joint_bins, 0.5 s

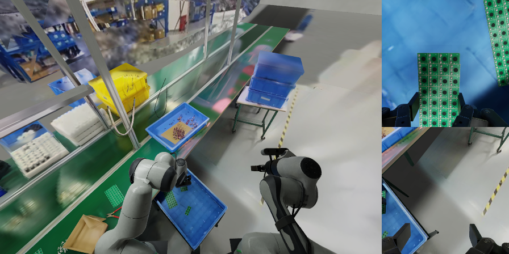R joints -5 -64 -7 -162 -2 125 -9, 347 -361 551, 46 0 -89, 0 -100 0, 88. L joints -21 46 -1 -123 6 169 141, 486 89 44, 0 0 -100, -19 98 0, 59. Camera -50 46 1326, 68 -2 -73, -3 -100 1

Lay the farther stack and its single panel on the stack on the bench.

128 128 128 128 128 128 128 255 114 61 128 97 118 92 88 135
